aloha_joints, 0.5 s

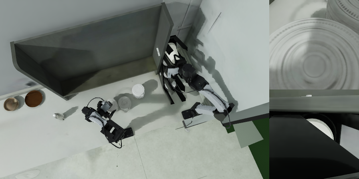R joints 29 66 76 -32 22 -79, 342 -193 371, 93 9 -35, 35 0 94, 60. L joints 38 83 43 -60 50 101, 226 323 89, 39 -67 -63, -86 -52 1, 98. Camera -95 214 1509, 27 -8 -96, -29 -96 -1
[0.667, 1.442, 0.758, -1.047, 0.880, 1.766, 1.00, 0.506, 1.147, 1.322, -0.559, 0.387, -1.386, 0.61]

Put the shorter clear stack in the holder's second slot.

[0.619, 1.437, 0.735, -0.993, 0.954, 1.695, 1.00, 0.502, 1.155, 1.334, -0.561, 0.376, -1.391, 0.56]
